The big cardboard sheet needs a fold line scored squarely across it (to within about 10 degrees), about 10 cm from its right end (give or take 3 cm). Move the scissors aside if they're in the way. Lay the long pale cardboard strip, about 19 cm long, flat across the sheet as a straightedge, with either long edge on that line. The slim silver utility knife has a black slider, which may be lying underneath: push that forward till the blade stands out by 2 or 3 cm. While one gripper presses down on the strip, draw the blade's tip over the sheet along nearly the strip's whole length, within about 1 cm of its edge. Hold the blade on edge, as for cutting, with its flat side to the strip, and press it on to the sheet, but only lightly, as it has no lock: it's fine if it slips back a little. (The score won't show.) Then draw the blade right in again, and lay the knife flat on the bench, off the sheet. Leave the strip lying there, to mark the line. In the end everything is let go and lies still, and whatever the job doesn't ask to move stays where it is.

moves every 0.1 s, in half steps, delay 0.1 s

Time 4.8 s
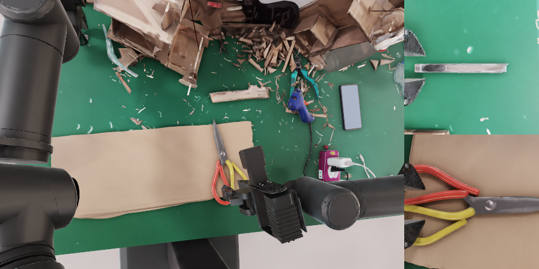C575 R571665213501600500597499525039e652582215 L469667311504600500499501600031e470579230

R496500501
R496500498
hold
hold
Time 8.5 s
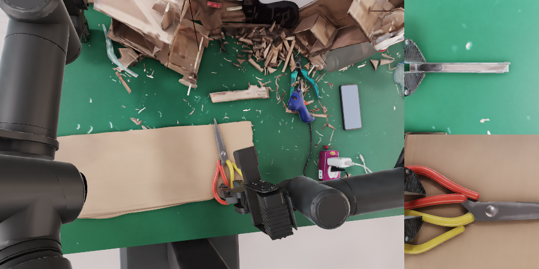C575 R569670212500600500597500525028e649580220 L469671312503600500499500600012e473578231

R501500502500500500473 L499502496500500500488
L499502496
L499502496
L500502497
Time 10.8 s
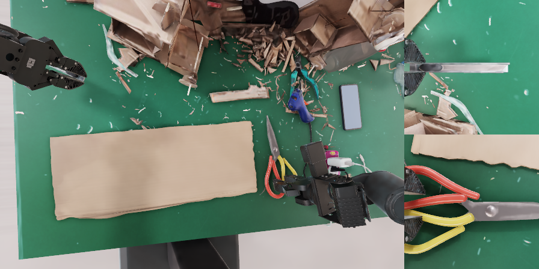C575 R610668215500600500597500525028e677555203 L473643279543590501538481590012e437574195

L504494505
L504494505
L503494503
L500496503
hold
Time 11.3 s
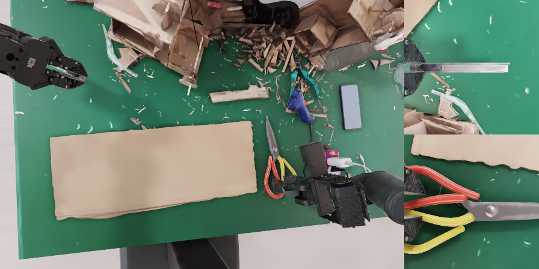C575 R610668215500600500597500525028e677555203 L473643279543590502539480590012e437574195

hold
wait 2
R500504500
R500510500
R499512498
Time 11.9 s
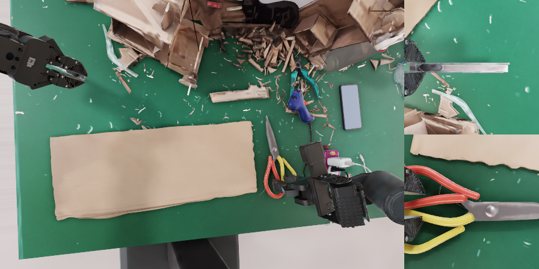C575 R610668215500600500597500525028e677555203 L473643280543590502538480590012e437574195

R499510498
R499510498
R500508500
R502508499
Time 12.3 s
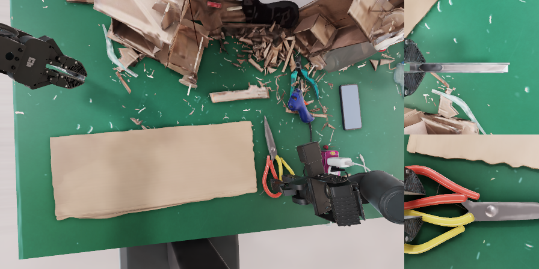C575 R610671214500600500597500525028e676556203 L473643280543590502538480590012e437574195

R500506500
R500506500
R500500500
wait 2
R502496499
R502494499
R502496499
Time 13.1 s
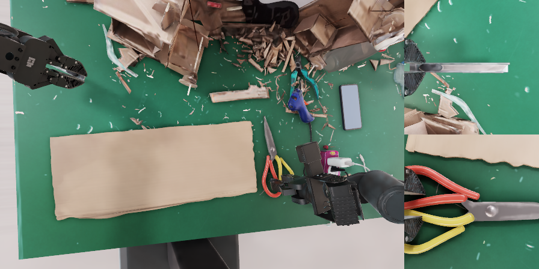C575 R610671215500600500597500525028e676556203 L473643280543590502538480590012e437574195

hold
hold
R500498500500500500514 L509500492502504496490
R500498500500500500511 L516498484505508493490
R500476500500500500511 L524500472507512489490
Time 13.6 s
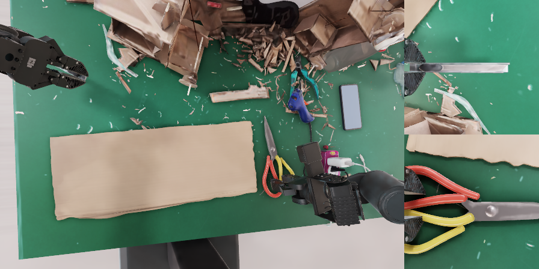C575 R610671214500600500597500525035e676555203 L474642279545589502540477589012e437574194

R502458499500500500505 L530500465509514485490
R498442507500490500521 L537502457510518481490
R495436512500482500519 L540502451512520480490
R484440537503472500514 L542504450513518481490
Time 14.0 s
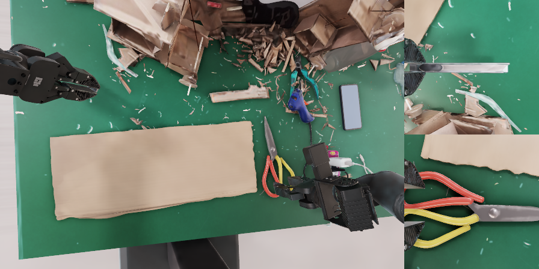C575 R610660214500600498595500532053e677552204 L482641271557582503547464580012e436574190

R475446554503466500505 L540504451513518481490
R456468588504454502500 L543504452513518481490
R447490614504446502500 L543506454515516480490
R438500626503442500500e422532606 L547508453516516479490
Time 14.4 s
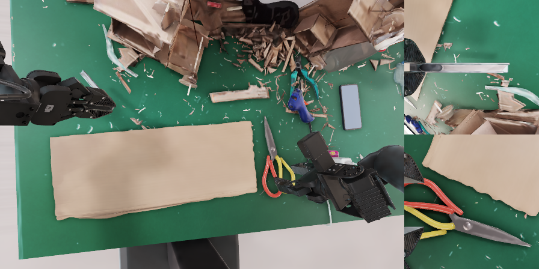C575 R603654227500600498580501560057e671552215 L491641262568573504551448569012e436576185

R437500628503442500500e411530600 L546510455515516480490
R437502615504448502500 L557514450521518475490
R445502606503452500500 L568514444525520471490
R453502591503458500500 L568516444524518472490
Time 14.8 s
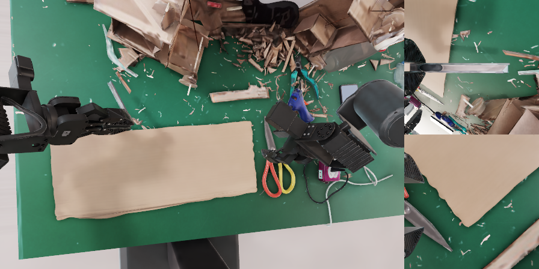C575 R592655249500600499550501586057e655556232 L502643252580559504549430552012e442583182

R457498583503462500500 L561514455525514474490
R462500570500466500500e443468547 L558512463524512475490
R461498569502466499500e446454547 L554512465524510475490e534528488
R466504572503464497500 L554510468524508475490e508506478
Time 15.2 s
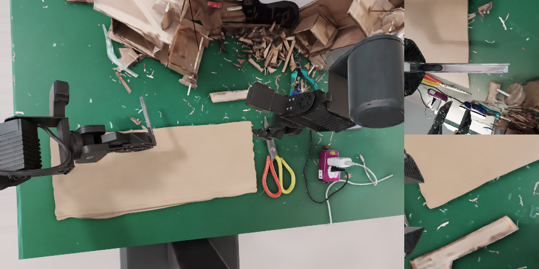C575 R584655264500600499526501596057e643552242 L514646244590544505540415535012e451592179

R465510571502464499500 L555510460529512476490
R471530565502462499500 L566514448532512473490
R476546559503462497500 L572512446535512471490e502500452
R488554536500466497500 L575512446537510469490e490490454
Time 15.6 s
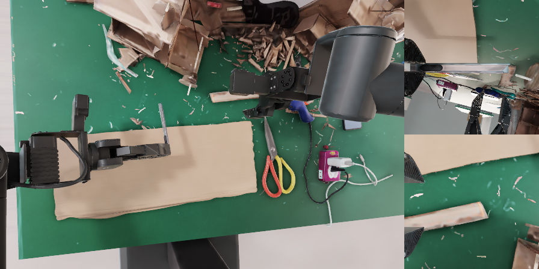C575 R577659276499600499503501600057e634546248 L522648240594533506531407521012e453594175

R494554524502472499500 L579516432537514469490e492492460
R502534512502486499500 L555510441520512481490
R503514500 L523504468503506495490
hold
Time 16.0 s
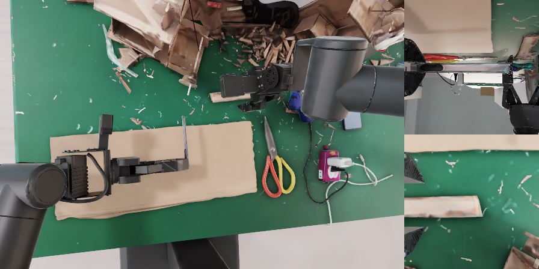C575 R576667280500600500488500599057e629547249 L533650231598517505517401502012e453593169

hold
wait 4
R500504500
R500508500
R500512500
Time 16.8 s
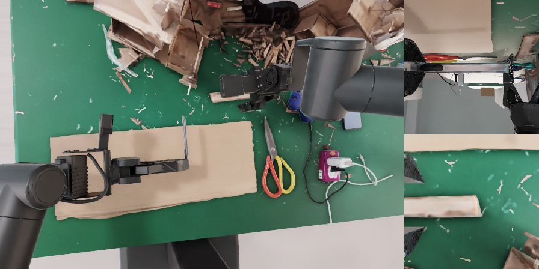C575 R575668280500600500487500599057e628548249 L533650231598517505517401501012e452593169

R500510500
R500510500
R500510500
R500510500
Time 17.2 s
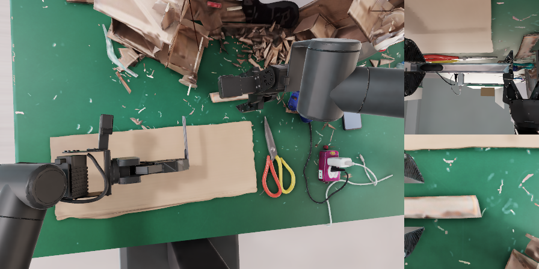C575 R575670280500600500487500599057e628549249 L533650231598517505517401501012e452593169

R500510500
R501508502
R501508502
R500508500
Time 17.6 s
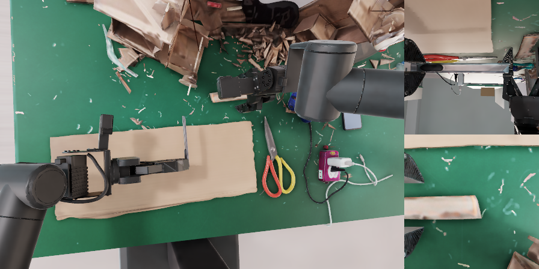C575 R575671280500600500487500599057e627550249 L533650231598517505517401501012e452593169

R500508500
R500508500
R501508502
R500500500
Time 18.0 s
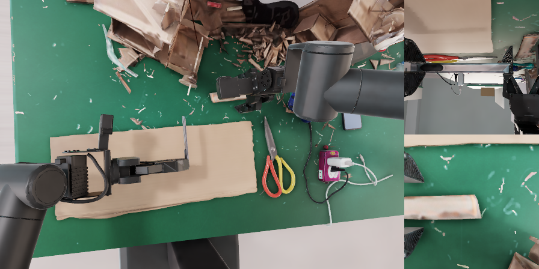C575 R575672280500600500488500599059e627550249 L533650231598517505517401501012e452593169

hold
hold
R502496499
R502494499
R503496500
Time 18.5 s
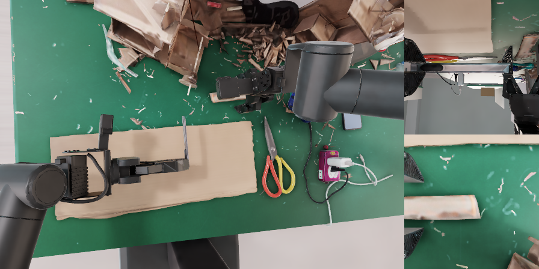C575 R575672280500600500487500599059e627550249 L533650231598517505517401501012e452593169

R504498502
hold
R504494502500502500469
R505492503500502500469
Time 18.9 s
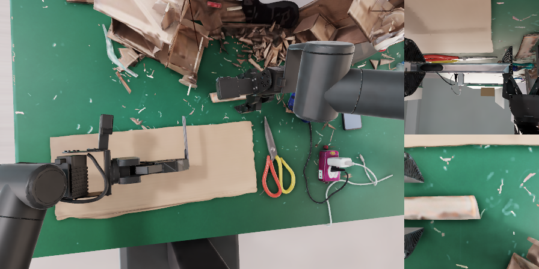C575 R575672280500600500487500599052e627550249 L533650231598517505517401501012e452593169

R503492503500500500476
R503496503500500500489
R501498502500500500489
R501500502500500500489
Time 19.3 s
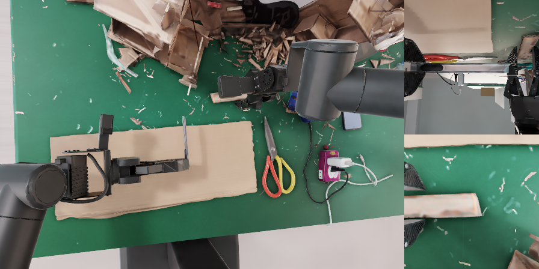C575 R576671280500600500488500599039e628549249 L533650231598517505517401501012e452593169

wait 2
R501476502
R501452502
R498444491500508500490
R495448478500518500490
R490466466501534502490
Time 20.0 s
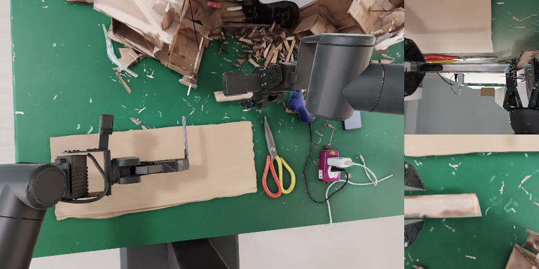C575 R576663279501600499492501600039e630546249 L533650231598517505517401501012e452593169

R488482463501546502490
R487496456497544503490
R487498459497542503490
R491498464498542501490
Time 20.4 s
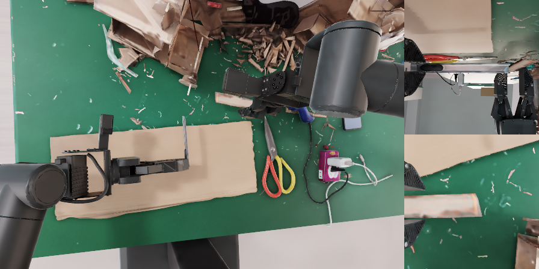C575 R575659271501600501525499597039e633554246 L533650231598517505517401501012e452593169

R489500462497542503490
R492502462497542503490
R495502463498542501490e519520482
R494502455498550501490e530510483
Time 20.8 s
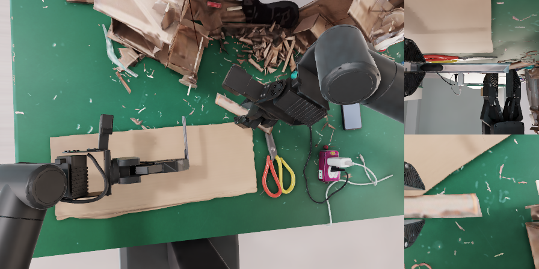C575 R572658264499600500553500585039e635564241 L533650231598517505517401501012e452593169

R501500455499558498490
R499500446497560500490
R496500439497560500490
R494500440498558501490
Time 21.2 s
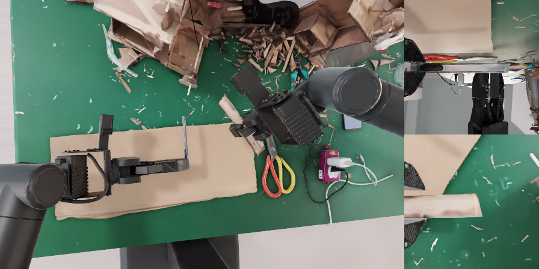C575 R572657255500600501584499554039e642568235 L533650231598517505517401501012e452593169

R491498442498554501490
R491500445497552503490
R489504446497550503490
R495516447498534501490
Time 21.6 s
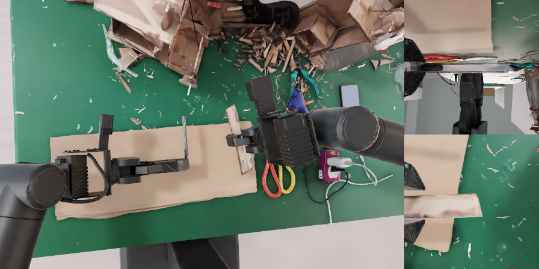C575 R571657246500600501598500517039e648574227 L533650231598517505517401501012e452593169

R494526445498520501490e508514481
R497540453497508500490e502506490
R502548462
R501530479
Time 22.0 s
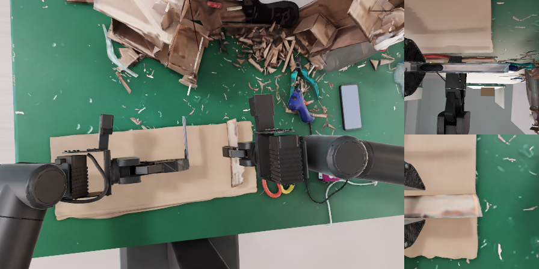C575 R570664238500600501600500509039e650577223 L533650231598517505517401501012e452593169

R500512487
hold
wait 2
R496504498
R495506494
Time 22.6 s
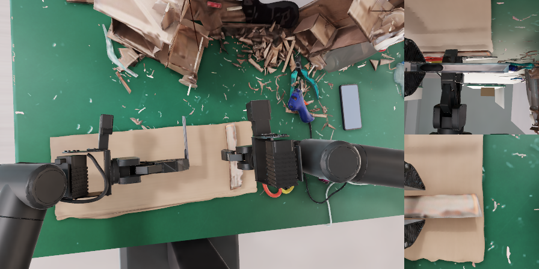C575 R570666237500600500600500509039e649578222 L533650231598517505517401501012e452593169

R495508491
R498506491
R498508494e497490513
R498510494500498500490e496488517
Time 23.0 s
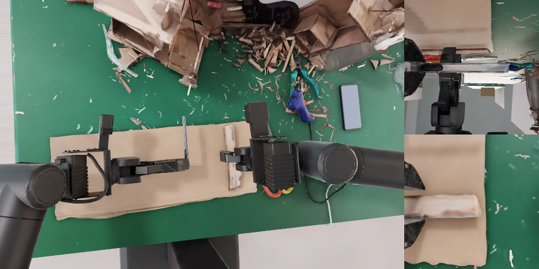C575 R570668235500600500600500509039e649578222 L533650231598517505517401501012e452593169

R499508496
R500506497
R500506500
R500510500
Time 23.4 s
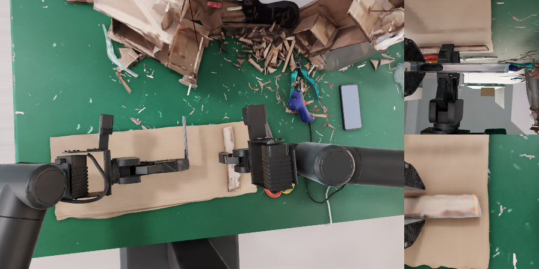C575 R570669235500600500599500510039e648577224 L533650231598517505517401501012e452593169

R499508498e496492511
R497508497e496490514
R498504501
R500506500
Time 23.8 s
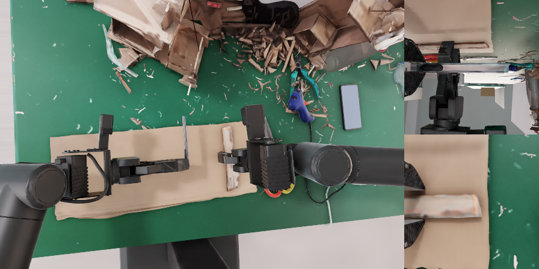C575 R569671235500600501599500510039e648576225 L533650231598517505517401501012e452593169

R500506500
R500508500
R500500500
hold
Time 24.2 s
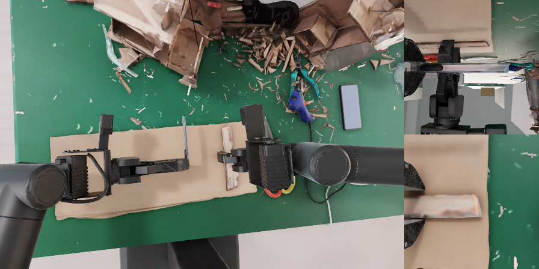C575 R569671235500600500599500510039e647576225 L533650231598517505517401501012e452593169

hold
R502498499
R502496499
R502494499
R502496499
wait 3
R502496499500500500516 L507500499
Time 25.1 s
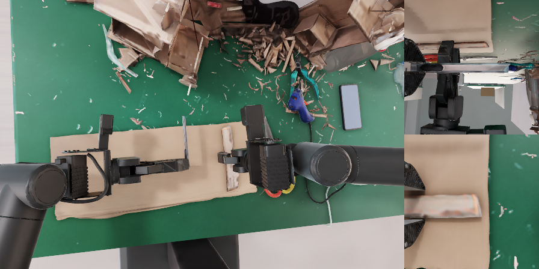C575 R570671235500600500599500510039e648576225 L533650231598517505517401501012e453593169

R502496499500500500516 L516502500
R500490500500500500513 L524500501
R501484502500500500505 L530500501
R494454505500500503478 L538498499
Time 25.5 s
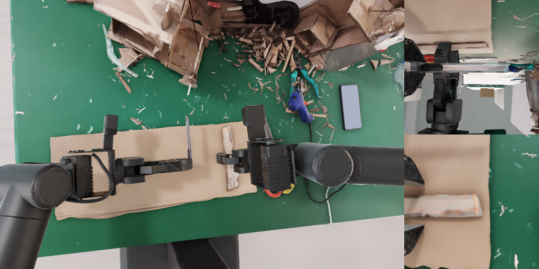C575 R570669235500600500599500510053e649575226 L537651231598518506518402501012e455594168

R489428509499500506477e517466514 L544498500
R471404524500500518482e525454518 L550498500
R460394536499500527493 L554498502500498497490
R468418534499500521500 L557496503
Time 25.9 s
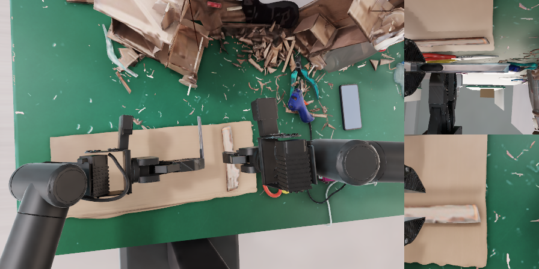C575 R565652237489599497599511510031e652569228 L546651231598517506517402501012e460597168

R481448524503498513500 L555498501
R492478506502498506500 L555500501
R498492501 L554498502
L548496505
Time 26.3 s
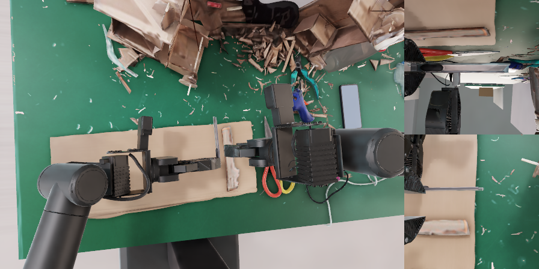C575 R562645240484599499598516510031e654565229 L555652231598517507517401502012e466600167

Re498488510 L544496503
Re499486511 L533476502
L523454502
L510458502
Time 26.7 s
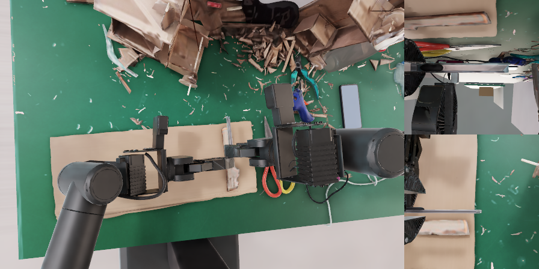C575 R562645240484599499598516510031e654564230 L564647232598517506517401502012e470602167

L501474502
L500488500e486494499
L500496500e487496500
hold
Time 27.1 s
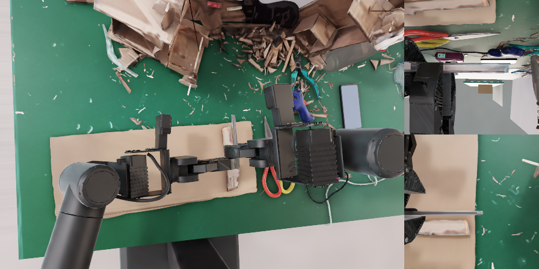C575 R562645240483599499598517511031e654564230 L564644232598517507516401502012e470602166

hold
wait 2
R512504498
R524508498
R526508500
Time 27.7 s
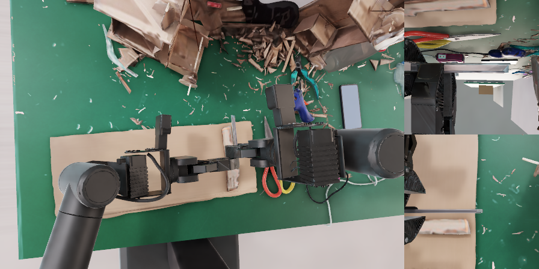C575 R564646240483599499598517510031e655563229 L564644232598517507516401501012e470602166

R517506499
R509504498
R507504499
R506502501
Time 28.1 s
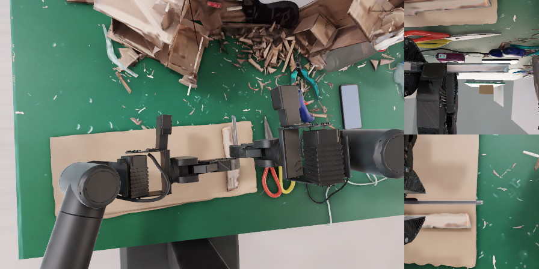C575 R566646240483598499598517510031e657562228 L564644232598516506516401502012e470602166

R506502501
R506502501
R506502501
R504502502
R504502502
R503502510
R502502522
R501502530
R501502538
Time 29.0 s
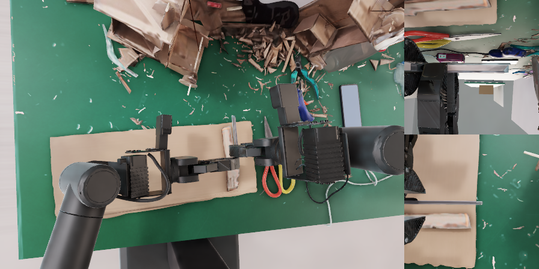C575 R566646241483598497598518511031e657562229 L564644232598516507516401501012e470602166

R501502538
R501502538
R502500527
R503500516
